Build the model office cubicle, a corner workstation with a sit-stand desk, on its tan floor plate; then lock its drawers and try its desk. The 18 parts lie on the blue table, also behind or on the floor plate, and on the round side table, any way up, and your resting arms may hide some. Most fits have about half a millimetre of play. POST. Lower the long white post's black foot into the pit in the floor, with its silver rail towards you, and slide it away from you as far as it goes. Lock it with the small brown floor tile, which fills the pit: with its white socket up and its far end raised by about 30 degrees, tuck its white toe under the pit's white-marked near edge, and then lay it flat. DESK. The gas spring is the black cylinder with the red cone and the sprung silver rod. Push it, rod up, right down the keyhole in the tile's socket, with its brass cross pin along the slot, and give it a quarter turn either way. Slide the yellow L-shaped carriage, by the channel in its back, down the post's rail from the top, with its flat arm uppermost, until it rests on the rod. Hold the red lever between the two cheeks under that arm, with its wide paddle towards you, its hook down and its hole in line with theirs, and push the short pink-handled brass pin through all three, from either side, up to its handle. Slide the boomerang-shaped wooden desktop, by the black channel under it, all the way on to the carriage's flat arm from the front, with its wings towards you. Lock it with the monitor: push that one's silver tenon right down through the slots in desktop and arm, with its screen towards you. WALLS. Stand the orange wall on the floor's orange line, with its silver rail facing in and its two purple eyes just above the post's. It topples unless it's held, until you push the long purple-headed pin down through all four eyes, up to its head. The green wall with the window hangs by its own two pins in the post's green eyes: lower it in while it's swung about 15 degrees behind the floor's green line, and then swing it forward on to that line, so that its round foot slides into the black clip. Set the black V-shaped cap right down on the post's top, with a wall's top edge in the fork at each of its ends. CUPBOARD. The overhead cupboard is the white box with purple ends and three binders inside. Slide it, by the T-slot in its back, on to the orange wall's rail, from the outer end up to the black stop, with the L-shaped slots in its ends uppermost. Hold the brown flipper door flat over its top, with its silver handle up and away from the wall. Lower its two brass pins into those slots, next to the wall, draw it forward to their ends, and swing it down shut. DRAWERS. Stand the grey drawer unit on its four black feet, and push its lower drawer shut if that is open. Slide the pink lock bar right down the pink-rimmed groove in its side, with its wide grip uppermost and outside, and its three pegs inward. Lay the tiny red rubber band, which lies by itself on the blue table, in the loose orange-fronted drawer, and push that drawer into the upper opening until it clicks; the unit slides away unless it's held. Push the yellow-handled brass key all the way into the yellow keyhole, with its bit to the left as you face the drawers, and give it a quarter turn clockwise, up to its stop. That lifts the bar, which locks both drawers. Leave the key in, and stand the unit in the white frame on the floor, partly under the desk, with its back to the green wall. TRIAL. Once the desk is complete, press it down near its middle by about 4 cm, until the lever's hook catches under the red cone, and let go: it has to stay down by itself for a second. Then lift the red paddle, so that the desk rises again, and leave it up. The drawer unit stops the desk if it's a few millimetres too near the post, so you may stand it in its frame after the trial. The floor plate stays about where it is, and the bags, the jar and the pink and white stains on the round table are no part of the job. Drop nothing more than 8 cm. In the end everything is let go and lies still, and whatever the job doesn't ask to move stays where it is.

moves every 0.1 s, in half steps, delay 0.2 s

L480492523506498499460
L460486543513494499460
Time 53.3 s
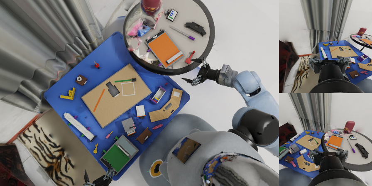C581 R558774324428560535545502589104e659731220 L448771211461556573587497549104e558735116

L454482552517494499460e440532499
L453488555516494497473e432524491
L454500552512496497485
L454500554512496497493
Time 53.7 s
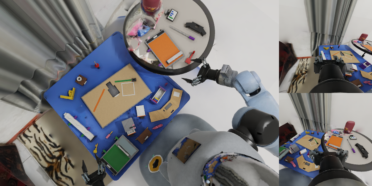C581 R558774324428560535545502589104e659731220 L440768219458550576585492553059e551741117

L454506554511494495500e434534515
L453512557509494491500e427526509
L459518554507494492500
L460526551503494492500
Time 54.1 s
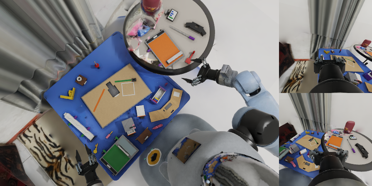C581 R558774324428560535545502589104e659731220 L431768229456545578582484555049e538748120

L462536551500494491500e436524523
L462536551500494491500e432514514
L471548542494494492500
L475558538491494491500
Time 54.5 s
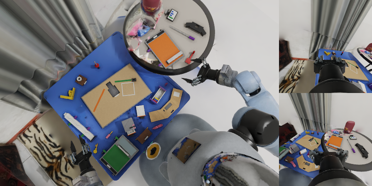C581 R558774324428560535545502589104e659731220 L422774239455546576578478559049e526754125

L479558536492494493500e452512520
L485564529489492494500e452504511
L492570521482494495500
L497568521482494495500
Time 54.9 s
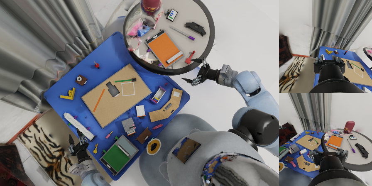C581 R558774324428560535545502589104e659731220 L418783246454552572574477564049e518757130

L500568513481494498500
L506572508481494498500
L509570505482494499500
L507544506488496499500
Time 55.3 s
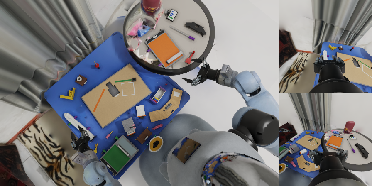C581 R558774324428560535545502589104e659731220 L416799249451563560569486571049e510758133

L510536502490496498500e471490494
L505532497489496501500e466488489
L508534498490498502500
L509528500492498502500
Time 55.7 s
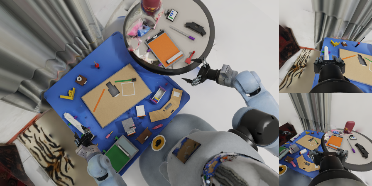C581 R558774324428560535545502589104e659731220 L417808249449568552566492575049e507758134

L505524497494498501500e475490494
L504518500496498500500e464484488
L501516497494500501500
L504514500
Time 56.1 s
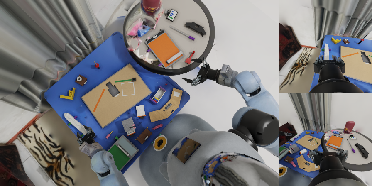C581 R558774324428560535545502589104e659731220 L419813249448570548564495576049e504757134

L503514497496498500500e470486492
L503514497e463482491
L500508500496502502500
L502506499
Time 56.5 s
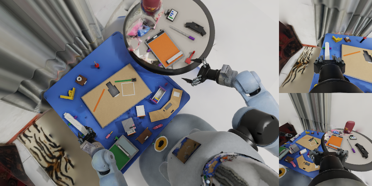C581 R558774324428560535545502589104e659731220 L419816248447572545563498577049e498755133

Le488494499
Le488494499
hold
hold
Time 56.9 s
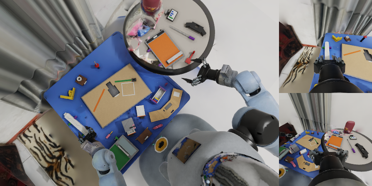C581 R558774324428560535545502589104e659731220 L419817248447572545564499577049e495753132

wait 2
L488512508
L478522514
L478524514
L485520511e462488509
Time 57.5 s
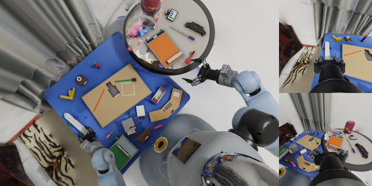C581 R558774324428560535545502589104e659731220 L418818249447572545564500577049e494753132

L490518511e458484504
L487514506
L493512508
L494510507
